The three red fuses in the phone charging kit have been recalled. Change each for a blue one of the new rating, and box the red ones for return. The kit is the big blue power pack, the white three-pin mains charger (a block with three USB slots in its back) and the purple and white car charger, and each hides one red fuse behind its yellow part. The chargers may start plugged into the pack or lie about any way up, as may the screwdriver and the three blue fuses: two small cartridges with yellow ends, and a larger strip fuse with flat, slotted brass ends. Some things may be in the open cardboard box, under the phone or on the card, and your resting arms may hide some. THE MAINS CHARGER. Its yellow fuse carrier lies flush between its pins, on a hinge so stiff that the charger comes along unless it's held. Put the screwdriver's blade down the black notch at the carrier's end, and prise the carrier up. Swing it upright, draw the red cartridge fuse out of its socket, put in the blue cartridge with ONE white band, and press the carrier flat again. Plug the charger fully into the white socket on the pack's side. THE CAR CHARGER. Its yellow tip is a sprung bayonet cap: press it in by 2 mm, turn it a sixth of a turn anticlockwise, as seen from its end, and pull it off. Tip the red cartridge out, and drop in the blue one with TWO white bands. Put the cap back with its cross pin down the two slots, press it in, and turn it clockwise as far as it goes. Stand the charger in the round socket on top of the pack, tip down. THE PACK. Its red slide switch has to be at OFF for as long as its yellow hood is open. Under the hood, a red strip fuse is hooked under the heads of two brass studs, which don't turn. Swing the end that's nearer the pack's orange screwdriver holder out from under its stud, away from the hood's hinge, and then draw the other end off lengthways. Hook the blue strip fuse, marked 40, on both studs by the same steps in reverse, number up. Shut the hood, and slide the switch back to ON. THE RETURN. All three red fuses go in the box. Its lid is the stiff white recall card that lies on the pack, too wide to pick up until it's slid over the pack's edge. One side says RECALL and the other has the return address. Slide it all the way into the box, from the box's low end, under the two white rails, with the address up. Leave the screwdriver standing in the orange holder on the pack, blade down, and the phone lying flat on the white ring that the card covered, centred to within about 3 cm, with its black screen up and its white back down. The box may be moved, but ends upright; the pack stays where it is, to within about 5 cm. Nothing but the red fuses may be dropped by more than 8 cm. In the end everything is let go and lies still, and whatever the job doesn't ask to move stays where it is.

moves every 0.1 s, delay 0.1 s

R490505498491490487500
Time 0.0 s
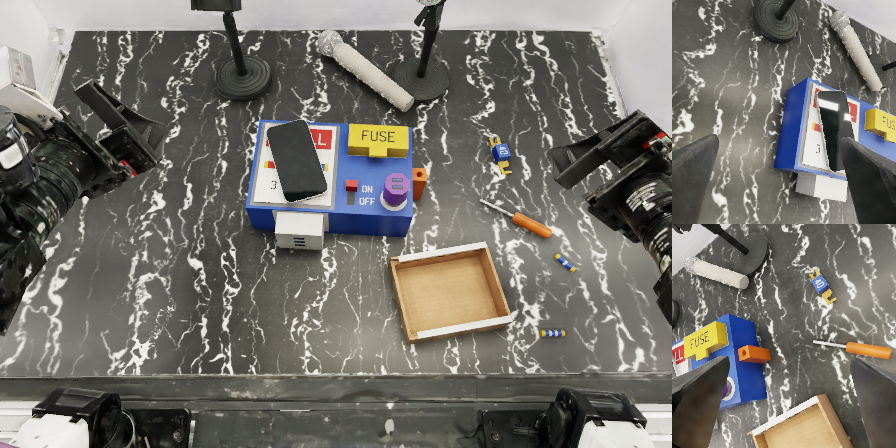C565 R577620328505542591582550472091 L437615334507538592588455511091

R481511496482480473500
R471506498479471465493
R470499501480468462493
R475496500483468462492
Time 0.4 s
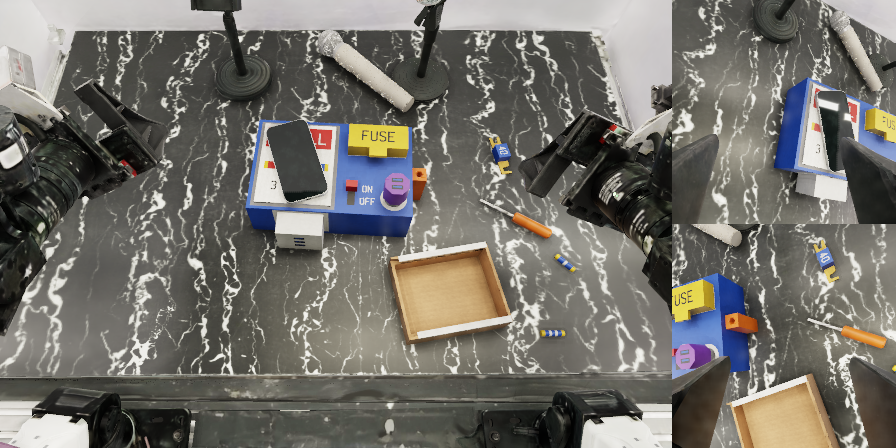C565 R567624328494558581596526488085 L437615334507538592588455511091

R477494498485467463500
R478492499487466464495
R478494500488465464500
R478495499488463465495
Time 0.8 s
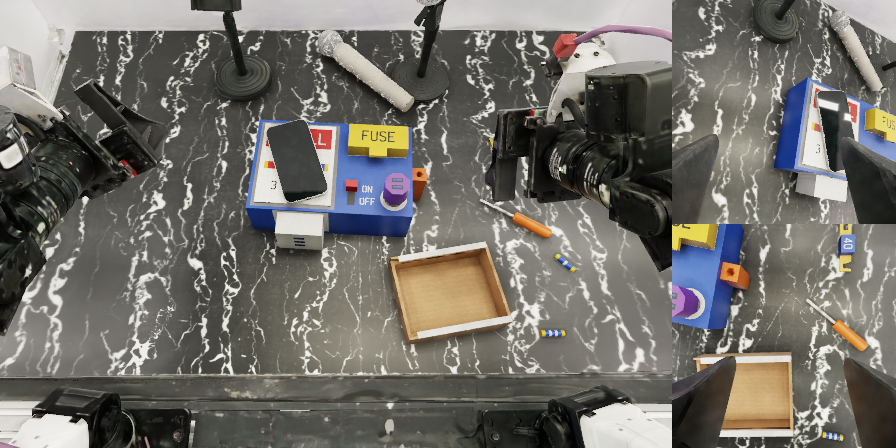C565 R556623330488573568597495523080 L437615334507538592588455511091

R479495499488462466500
R479493499489461467495
R480493500490460468500
R479493499490459468500
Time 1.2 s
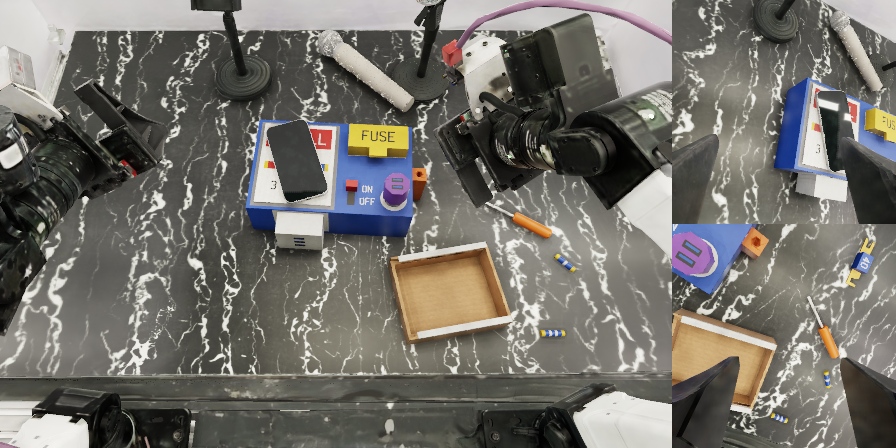C565 R546623331487584553576474559075 L437615334507538592588455511091

R480493499490458469500
R480493499490457470500
R480494499490456470500
R480495500490455471500
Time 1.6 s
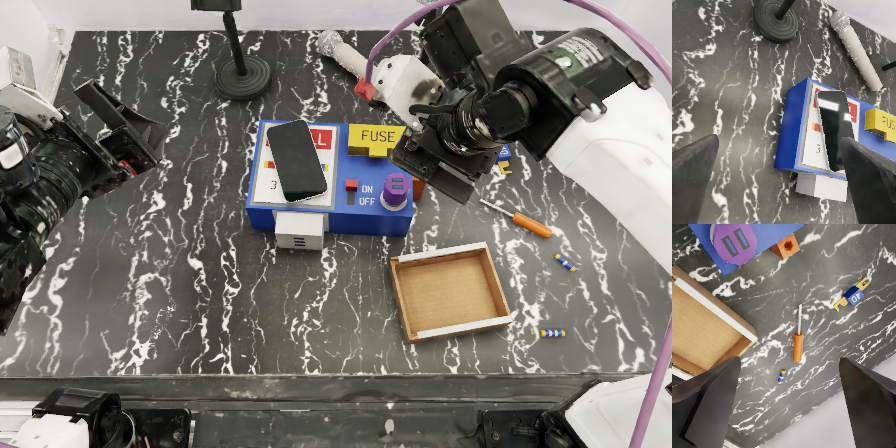C565 R536623333490591540537467587074 L437615334507538592588455511091

R480497501490455472500
R481502502490455473500
R482506502491455473500
R483516501490455474500
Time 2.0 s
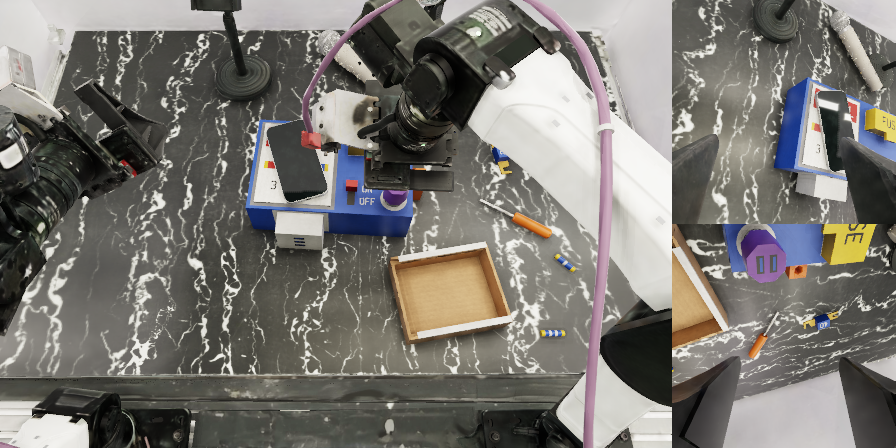C565 R526625335497596528490472595074 L437615334507538592588455511091

R484525501489455475500
R490533499488460477500
R494536498487465479500
R499527497490475484500
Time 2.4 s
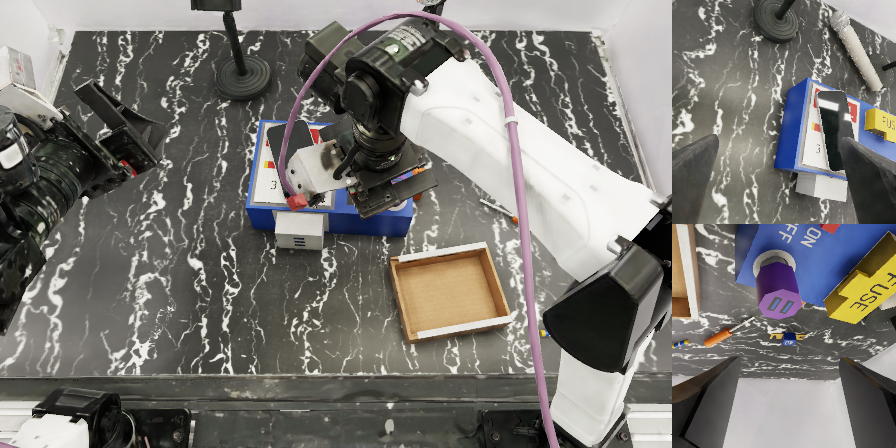C565 R520635336507598518450488586074 L437615334507538592588455511091

R503521496492482487500
R505511496495488490500
R505504496497493493500
R505501496498495495500
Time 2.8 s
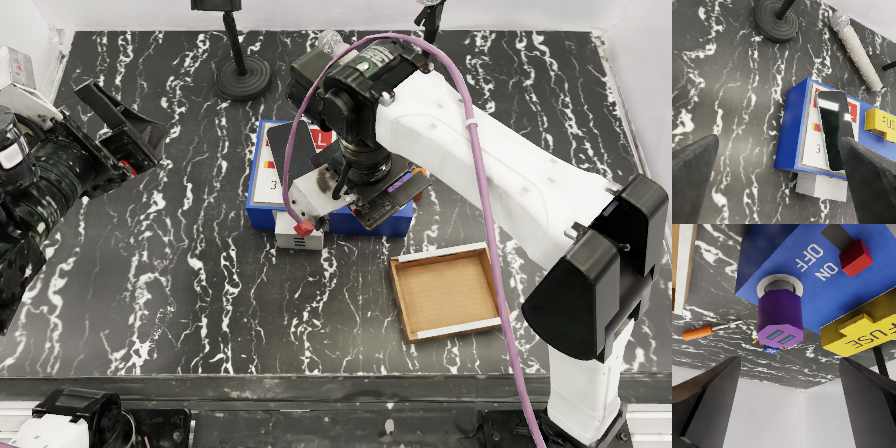C565 R519640336512598514438496579074 L437615334507538592588455511091

R505501496498497495500
R505501496498497495500
R505501495498498495500
R504501496498498496500
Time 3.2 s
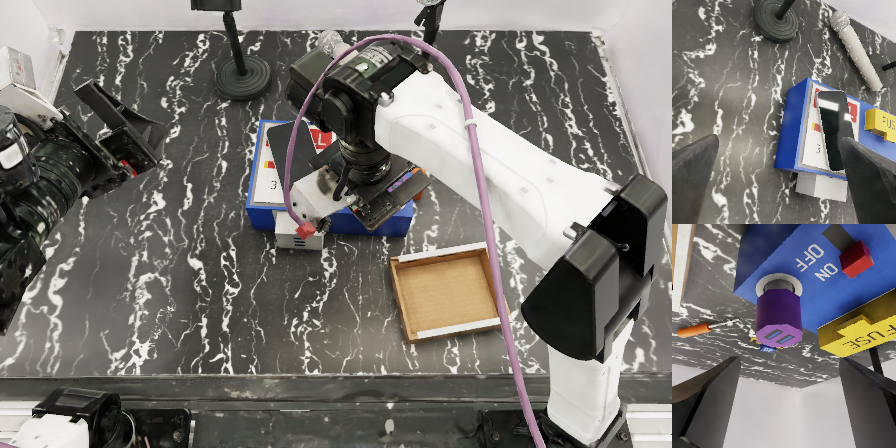C565 R519641336513598514437497578074 L437615334507538592588455511091

R504500496498499497500
R504500497
R503499498
hold
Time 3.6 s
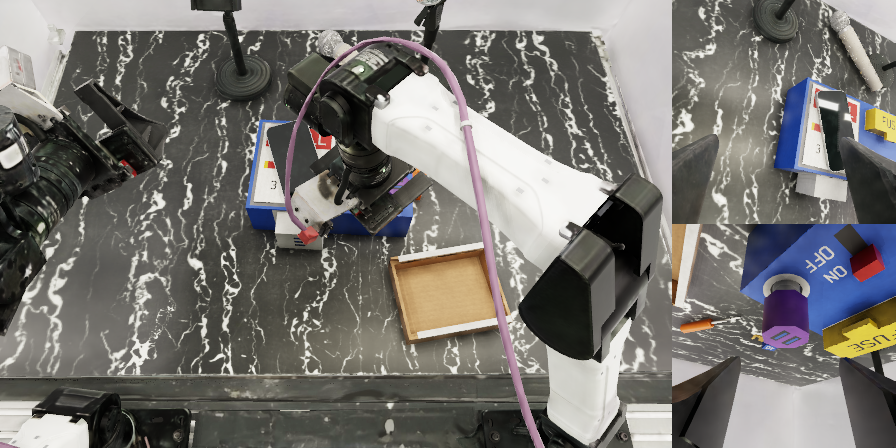C565 R520641335515598513436500577074 L437615334507538592588455511091

hold
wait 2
R499504504502500501500
R499509507503499502500
R499515507503499502500
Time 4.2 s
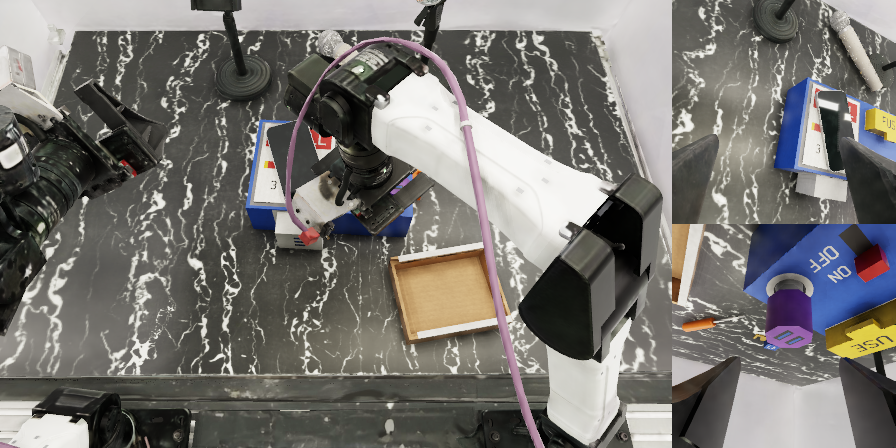C565 R520642334516598512436501577074 L437615334507538592588455511091

R499516507503498503500
R497513508504498504500
R497511508505498504500
R498508507505498504500
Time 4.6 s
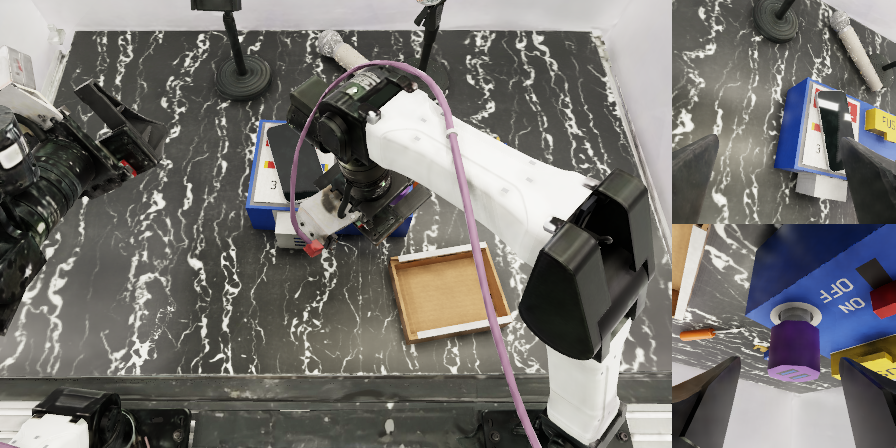C565 R521650334518598510434504575074 L437615334507538592588455511091

R500507505504498503500
R499500506504499504500
R498494506505500504500
R498490507505500505500
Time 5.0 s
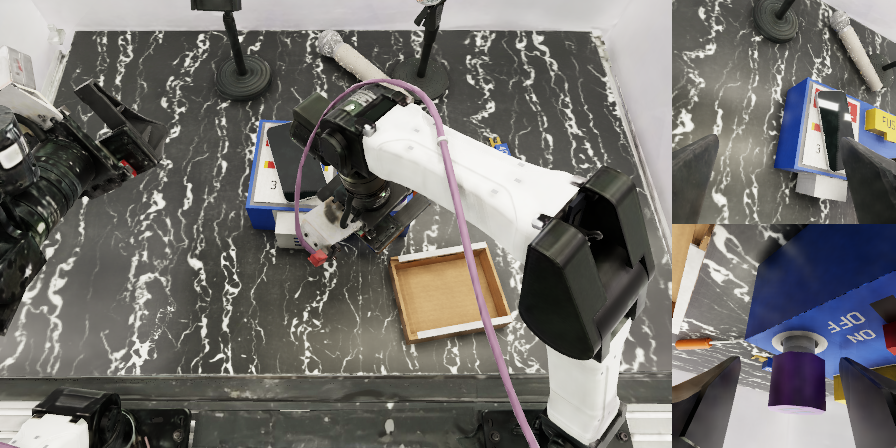C565 R521655333519598510433505574074 L437615334507538592588455511091

R499490506505501504500
R499490505504501504500
R499489505504501504500
R500490505504501504460
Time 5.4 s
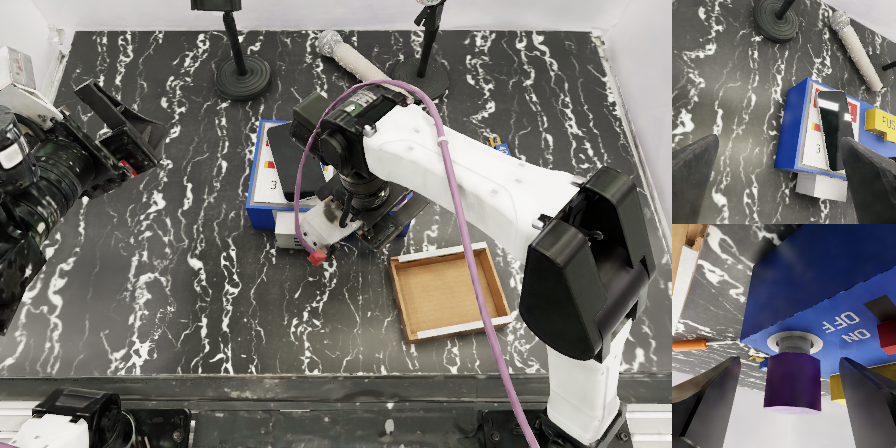C565 R521654334517598512432503574074 L437615334507538592588455511091

R500492504503501503460
R500497502502500501460
R500501501500500500464
R500502499499500499465
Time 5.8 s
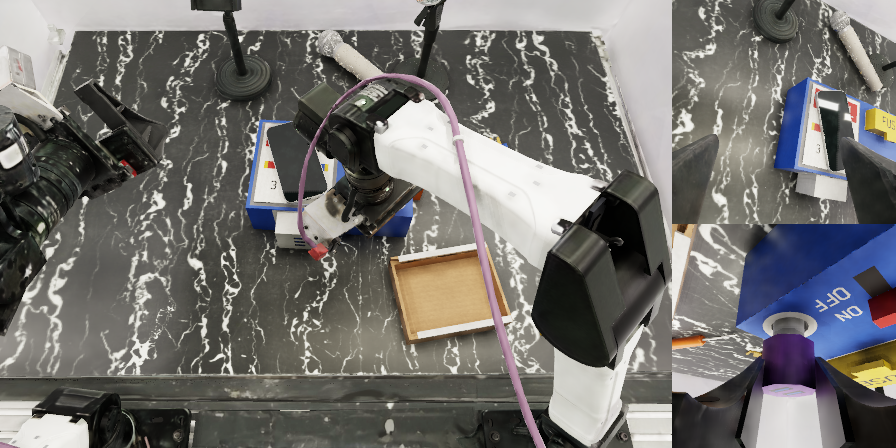C565 R521652335515598514433499574036 L437615334507538592588455511091

R500502499499500499466
R500501500500500499466
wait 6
R502496498499500499490
R504490496498500498490
R504482496498500498490
R504475495497500498490
R504471495497500498490
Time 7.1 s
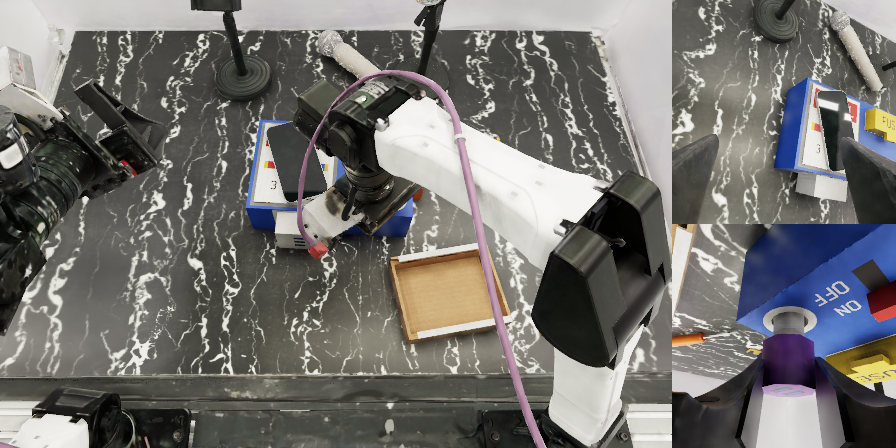C565 R521648335515598514433499574036 L437615334507538592588455511091

R505471495497500497490
R502473497498500498490 L504507495497504501500
R500475499499500499490 L508513490493508503500
R496486496497499502490 L511487487496516506471
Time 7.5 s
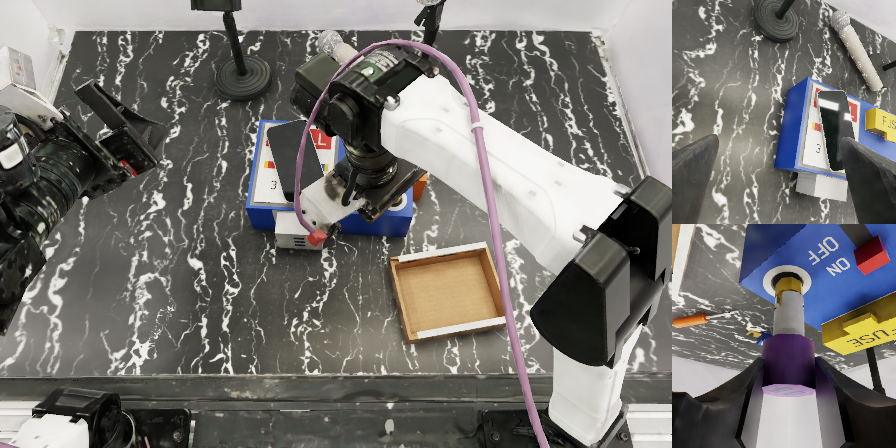C565 R521638336514598516433498574036 L437616334508539592589455511091

R492496492494499505490 L514458486500524508471
R490474490497500520490 L519427484508531510470
R486445491500501535490 L521411482515536512489
R482413496508500549490 L531432470516541514493
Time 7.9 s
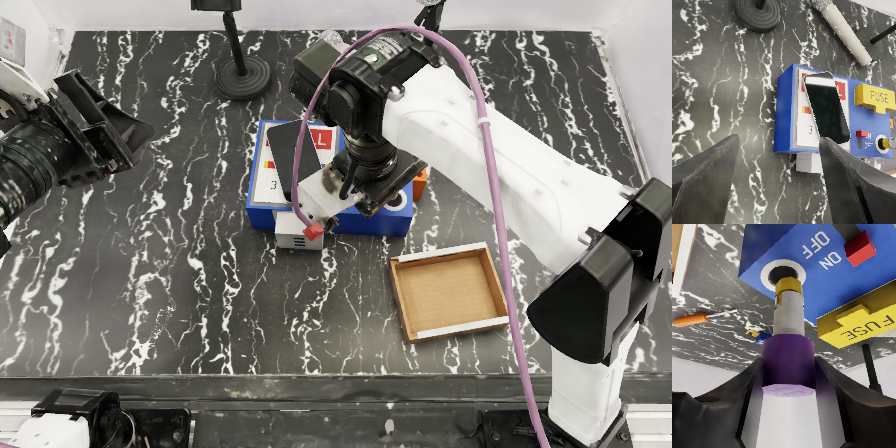C565 R519636334506599511434495575036 L440599331524536590592463490053

R480386501517499558490 L538455461514544516500
R475385497523494560490 L544479453514545516500
R469396491525489559490 L546487448516544516500
R465421481524484556490 L547487444521544514500
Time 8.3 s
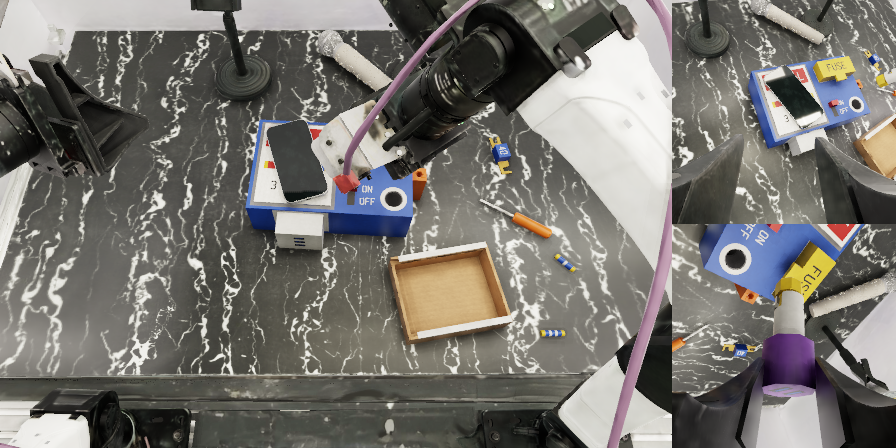C565 R520604333458585531451450571036 L450589321552531580586479453053

R464438475524480554490 L549489442524544513500
R463449469525477553490 L548495444525543511500
R463448464528475553490 L546500448524542510500
R462448456532471552490 L544498452525538508500
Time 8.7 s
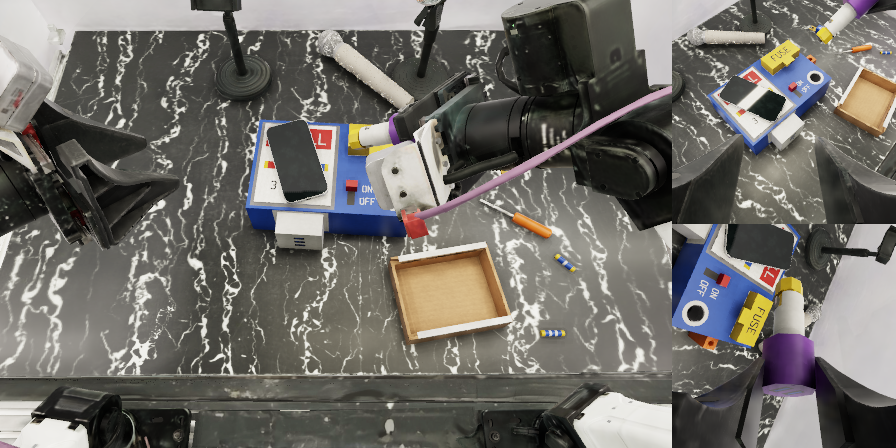C565 R516598322424556534469423556036 L464586303578522559560503420053

R463448450534468550490 L542495457525535505500
R467450446537465547490 L541497466520528503500
R471452442540463545490 L540499474515523501500
R474464443538465538490 L530499485510515500500
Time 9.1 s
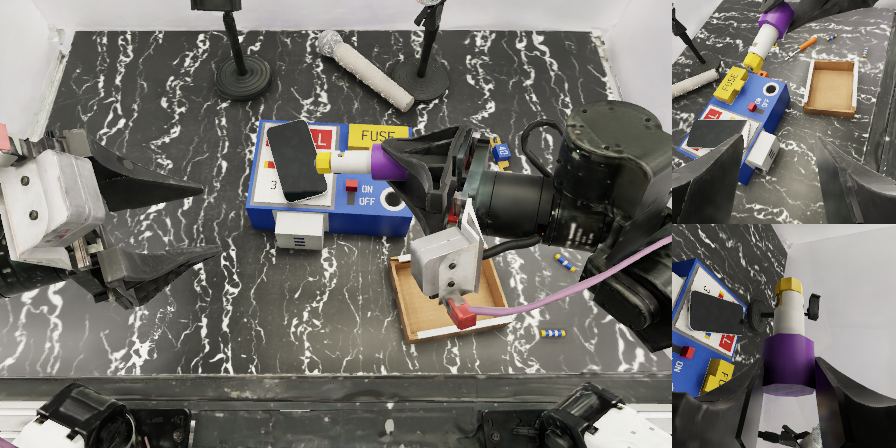C565 R510596311405518525491406534036 L477587290593517533529521407053

R477475441535466533490 L520500495507508500500
R482480447530470526490 L510499503505502499500
R487481456524476520490 L505499505504500499500
R493476468519483515490 L504500504
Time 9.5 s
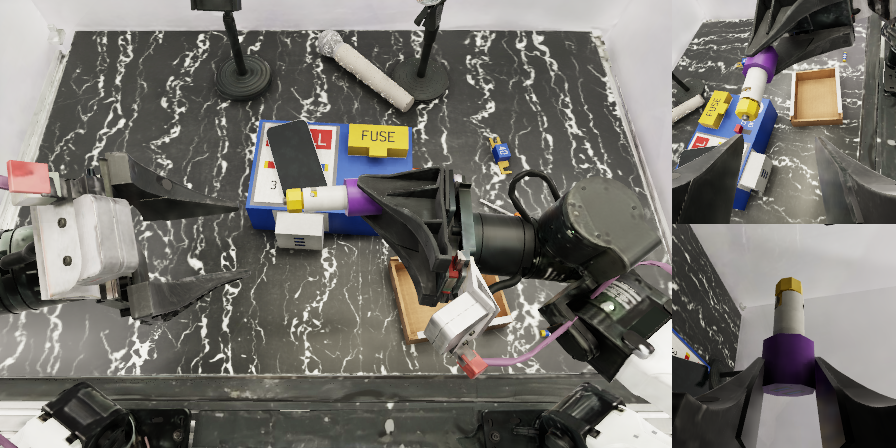C565 R504599301400495503505401516036 L482587288595516528523525406053

R498473479515490511490 L502498503
R500477484511493508490 L502498502
R500485487507495505490 L502499502
R500490489505495504490 L502499502
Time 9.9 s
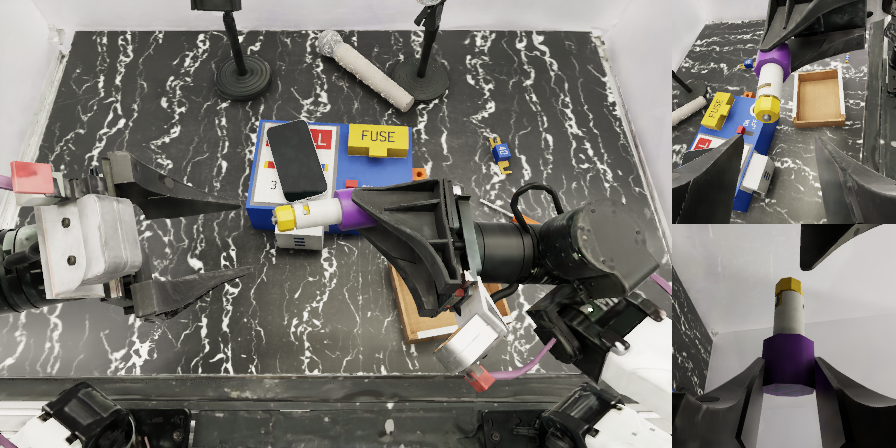C565 R503594298401488497512401507036 L482587289595515528524526406053

R500492490504496503490 L502500501
R500493492504496503490
R500496495502498502490
R500498497
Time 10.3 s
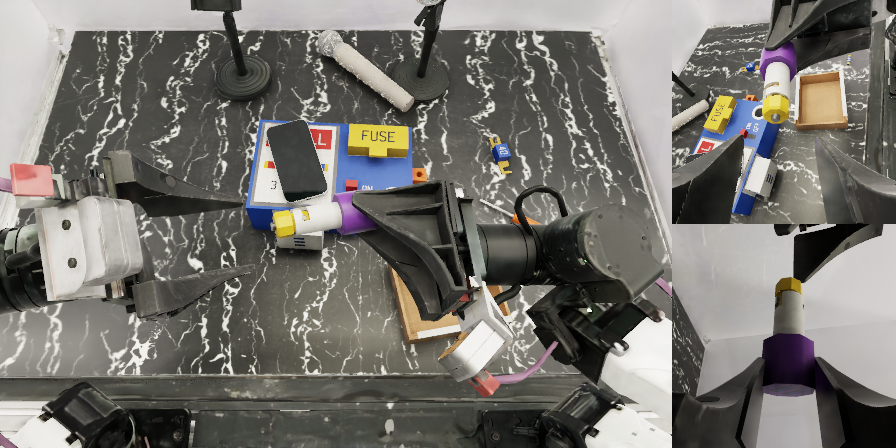C565 R503592295401486493514401504036 L482587289595514528523527407053

hold
hold
hold
hold
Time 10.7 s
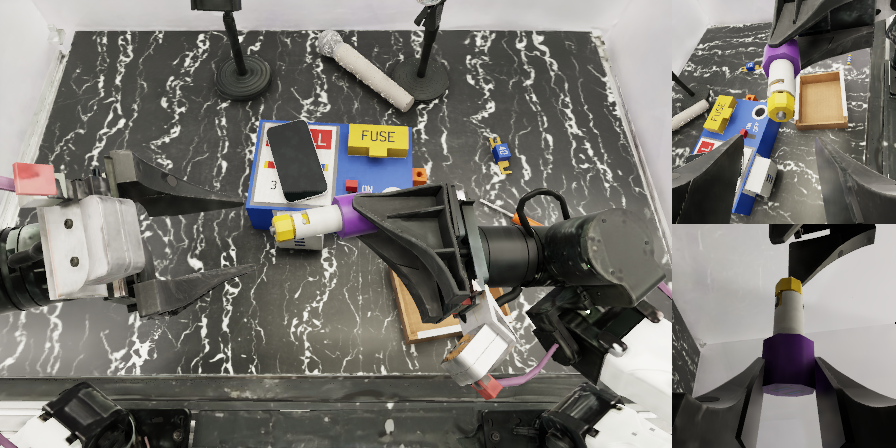C565 R503592295401485492515401504036 L482587289595515528523527407053

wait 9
L508501505500498500500
L517501510501496500500
L525504509500498500500
L526505509499499500500
L516502508
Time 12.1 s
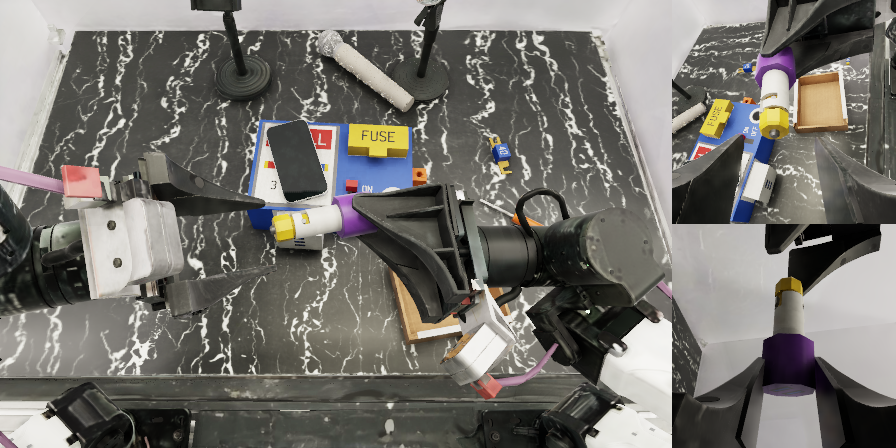C565 R503592295401485492514401505036 L489590290595518526521528406053

L507496505500497498500
L501492503501497497500
L500492501501498497500
L500492499500499497500
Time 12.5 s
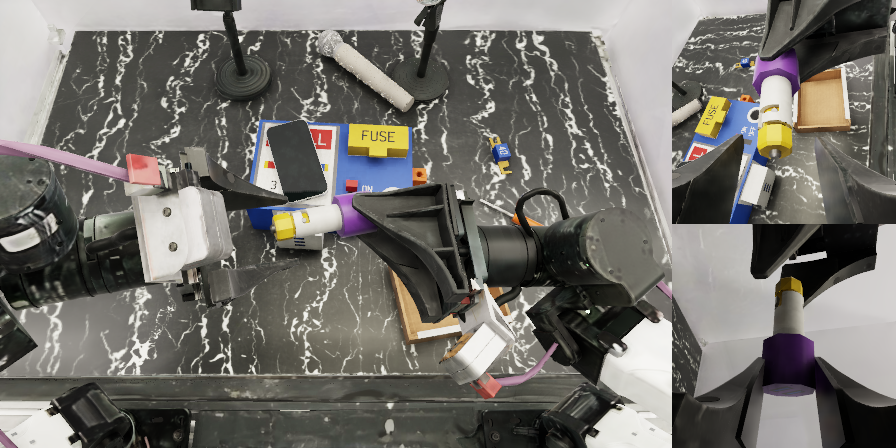C565 R503592295401485493514401505036 L491592292594519528522527406053

L500492499500499497500
L500493498500500497460
L499494498500500497460
L499495498500500498460
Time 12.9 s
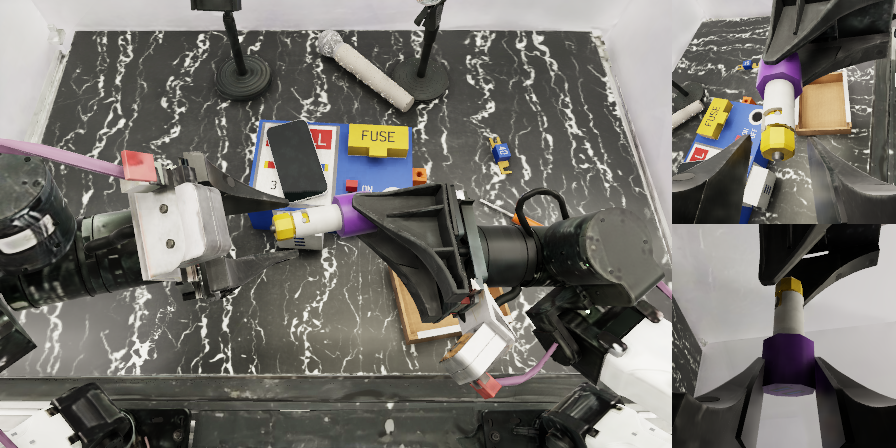C565 R503592295401485493514401505036 L491590292594518529524526406022

L499497499500500499479
L500497499501500499479
L500497499501500499479
L499496501
L499495502502499499490
L503497501502500499490
L508499501501501499490
L508498499496501498490
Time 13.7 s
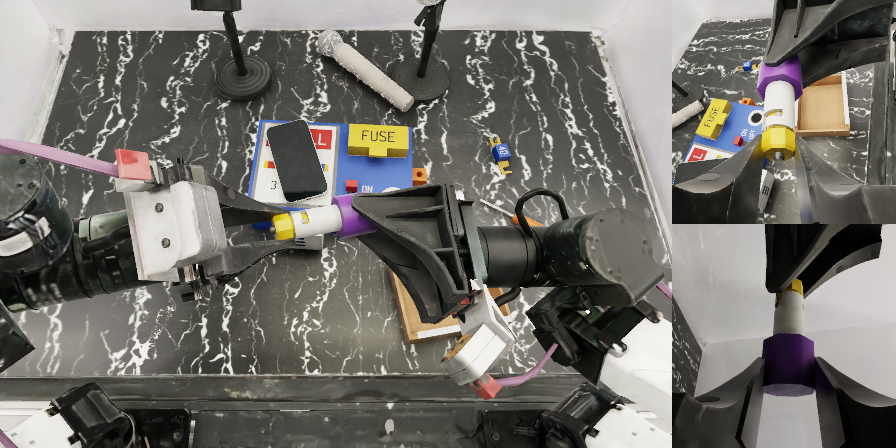C565 R503592295401485493515401505036 L491590292594517529524526407022

L508498495490501496490
L507497495475499491490
L506495496462497487490
L506495497450496483490
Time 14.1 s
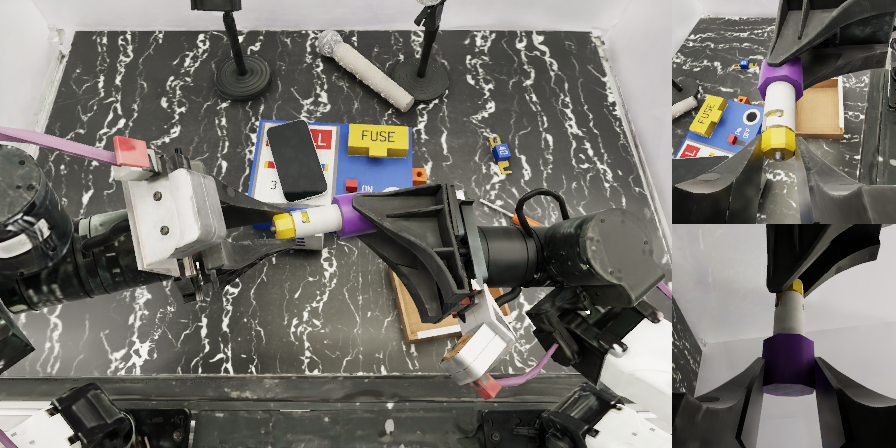C565 R503592295401485493515401506036 L491590292594517531529513405022

L506493496443495480490
R500498499504500500490 L506490497439493479490
R500498499504500500490 L505488498439492479490
L504492501446493481490
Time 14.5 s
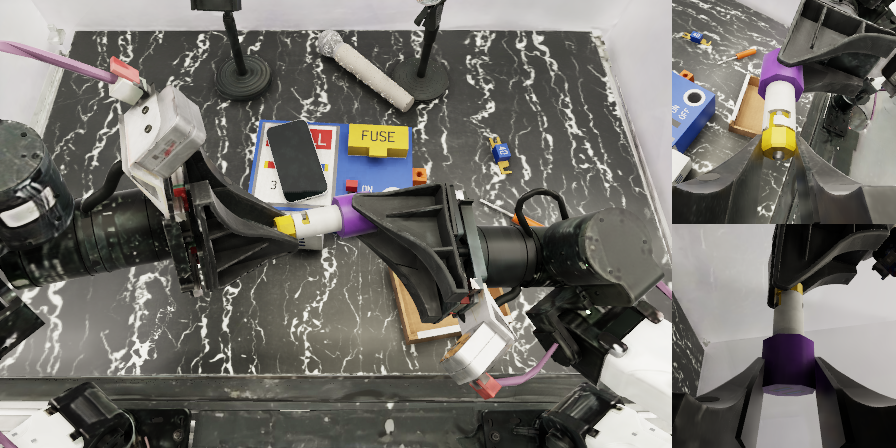C565 R503592295401485493514401504036 L491590293594517530534459415022

L502495504452493484490
L503497504467495488490
R499500497 L503499504480498493490
R499500497498497500490 L503501501490501497490
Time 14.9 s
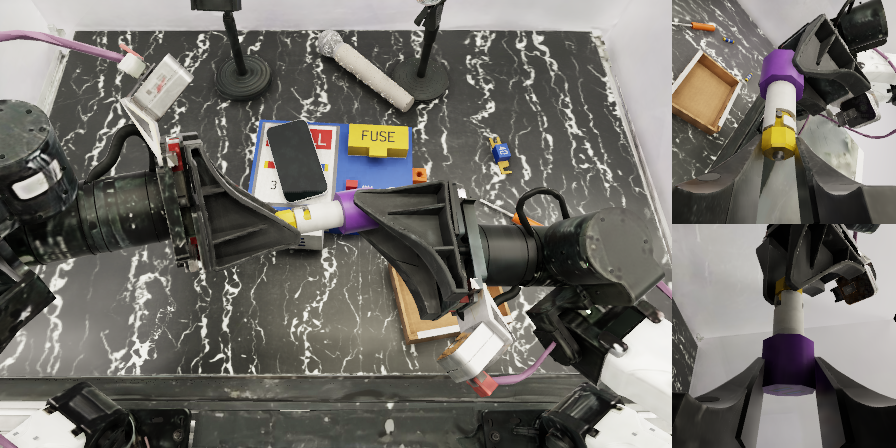C565 R504592296401485494515401502036 L492590294594517530532427440022

R499500497498497500490 L502502499495502499490
R499500497 L497501497498503499490
R499500498 L492500496500503500490
R499500498 L487499495501503500490
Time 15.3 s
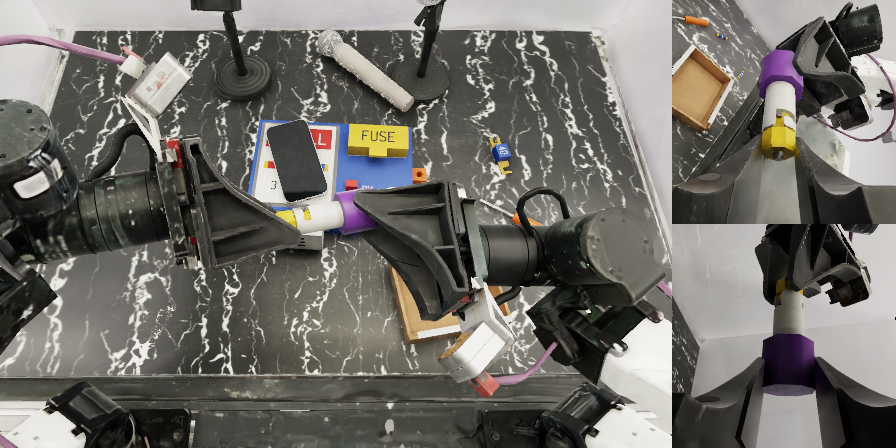C565 R503592296401485493515401504036 L491590293594516528531425442022

L483498494502502501490
L480496497504500501490
R502499502 L478494500505498501490
R502500502 L484495502505497501490
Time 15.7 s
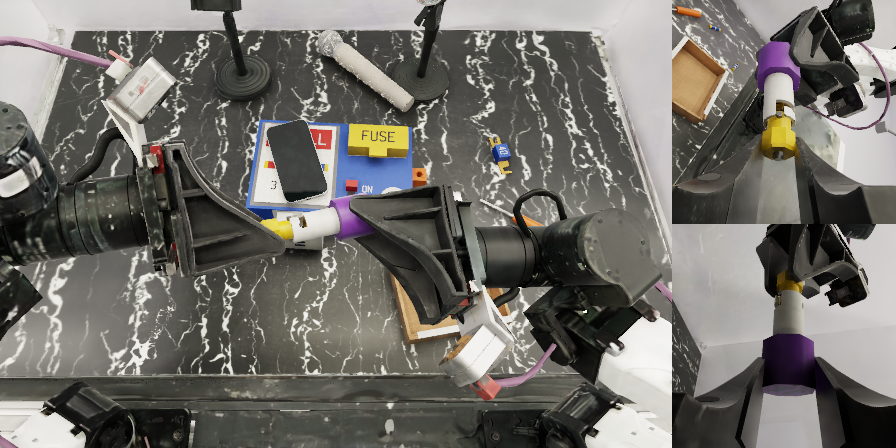C565 R503592294402485490515401505036 L487589291595515528529425441022

R502500502 L492499502504499502490
R502499504 L498502499501502502490
R502499505500503500490 L499503499500502503490
R501499504 L499503499500502503490
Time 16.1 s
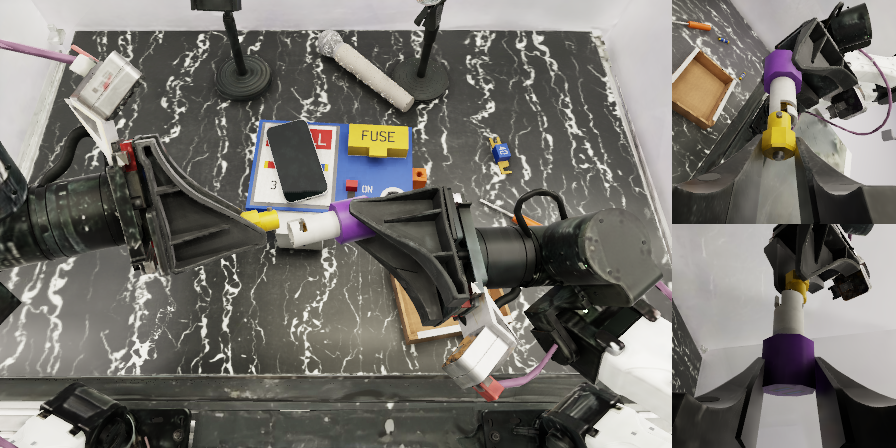C565 R503592294402485489514401504036 L485587292594514531530426439022

R501499503 L499503499500502503490
R501498503
R501497502
R501497502
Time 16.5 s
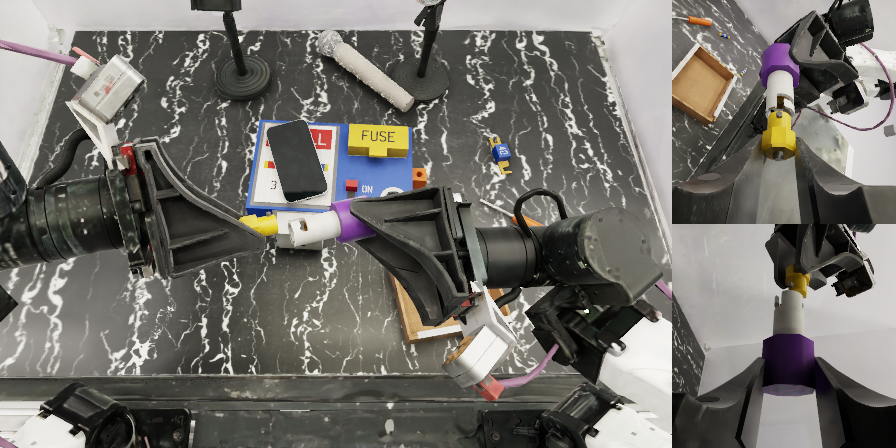C565 R503592294401486490514401505036 L484588291594515529531428438022

R500498502
R500498501
hold
hold
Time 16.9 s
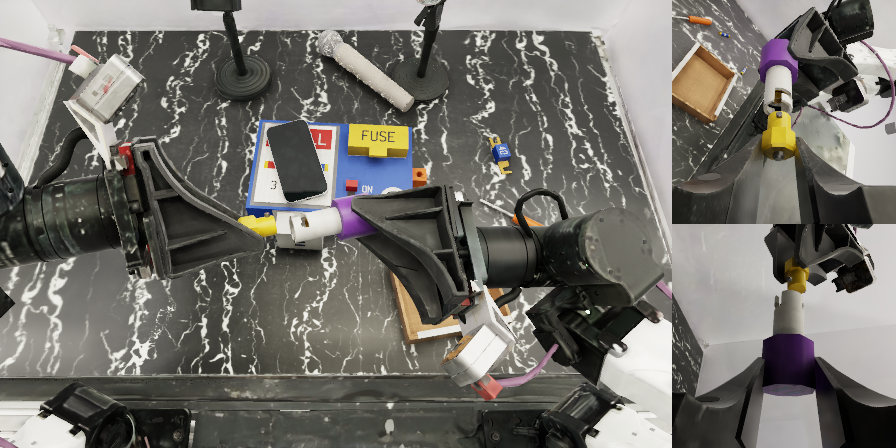C565 R503592295401486492514401505036 L484588291594516529531428438022

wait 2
R500502500498500499490 L497509502492496509490
R500505501497500498490 L494519503484492519490
R521504512497508499490 L515520505484496531490
R543501521499516500490 L537524505486502540490
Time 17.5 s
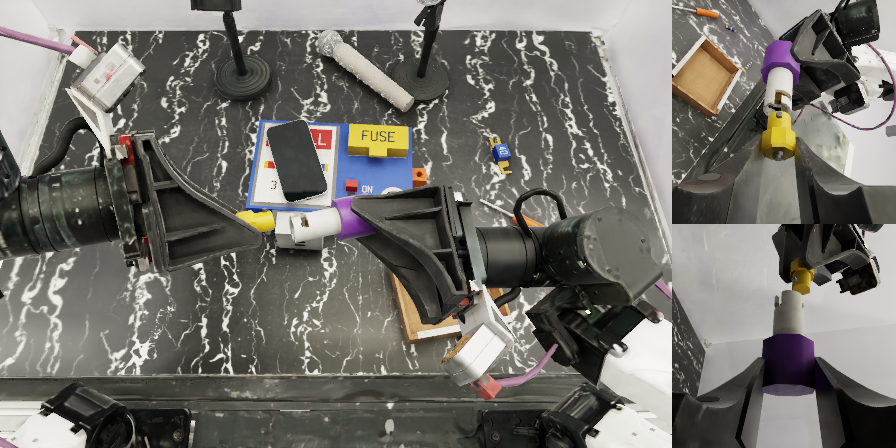C565 R504593296401487493513401506036 L484587293591527531540427445022

R562499529500523501490 L546540505490508545490
R566504527499524500490 L539559510495508547490
R562511528496522499490 L514583509499506546490
R560516530494522498490 L496587502503508543490
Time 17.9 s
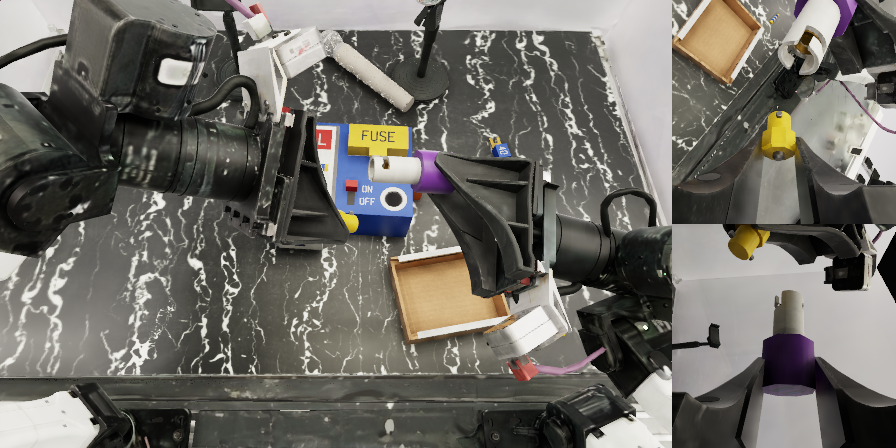C565 R526586306405481524517402492036 L504599296575564514560442445022

R555519530492520499490 L488588498505511539490
R551519527492518499490 L487590498505514538490
R535517517493511500490 L487597499503516539490
R522514510494506500490 L487599499503518540490
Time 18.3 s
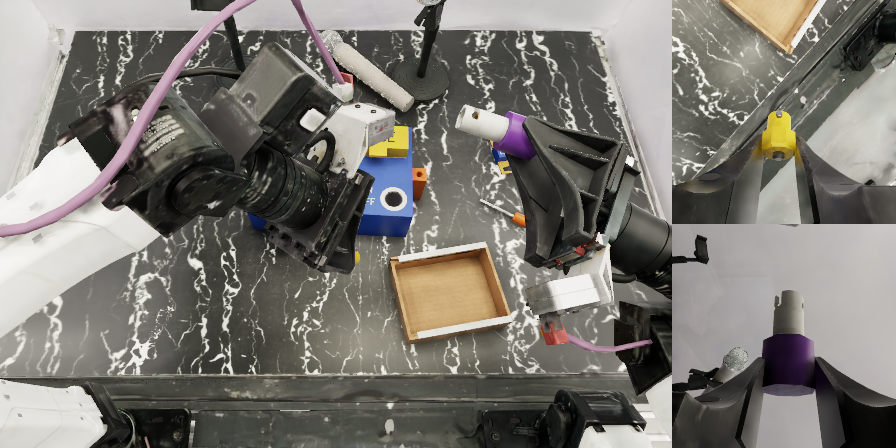C565 R545588317415483549514401490036 L504624296551586508568465436022

R507513503495500500490 L488596498503521539490
R499513501495498500490 L488592497503522538490
R497513500496497500490 L490588496502522534490
R497513500496497500490 L491584496501520531490
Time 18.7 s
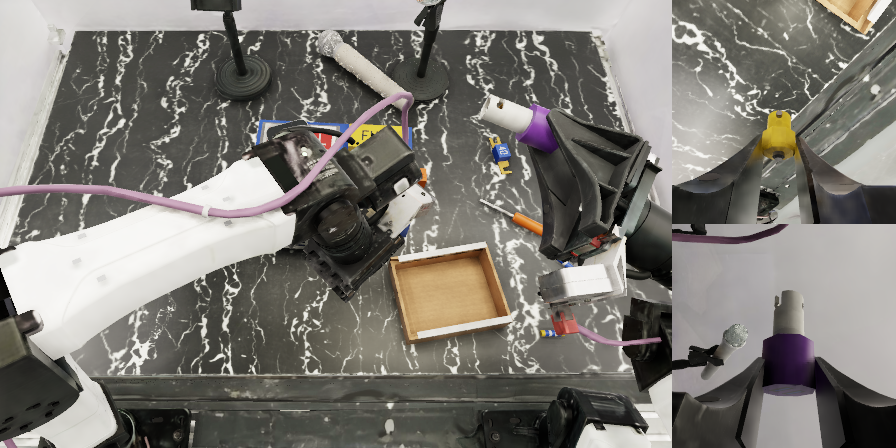C565 R548588317416483552514401490036 L504652295519598500562488422022

R497513500496497500490 L491564498501514521490
R497513500496497500490 L492547499502509513490
R498511500496497500490 L491530500503505507490
R498507500497498500490 L488525497502504506490
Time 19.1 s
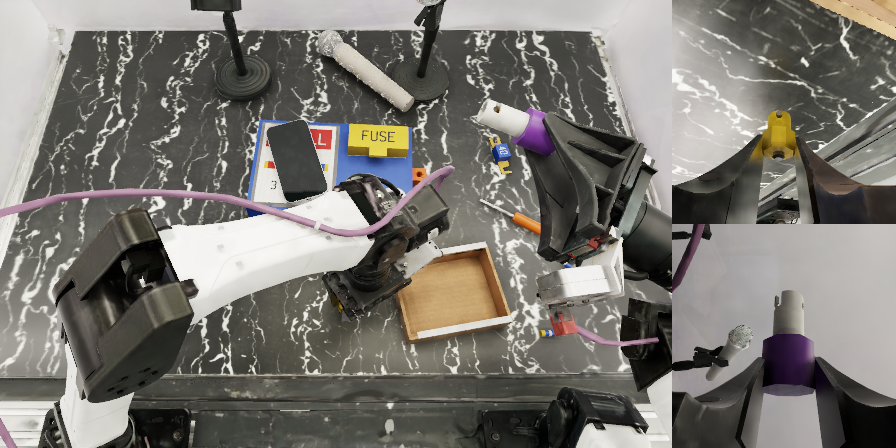C565 R547591318415485551514401493036 L505669295505600497554495416022

R499502499 L486521494501503507490
L485517493500502508490
L486511493500502507490
L487508493500501507490
